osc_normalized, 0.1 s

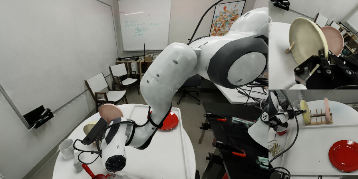R 775 44 173, 60 -71 -36, -48 -68 55, 14. Camera 424 460 670, 30 -84 -44, -95 -30 -7

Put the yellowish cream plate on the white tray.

[-0.003, 0.007, 0.055, 0.010, 0.005, 0.003, 0.99]
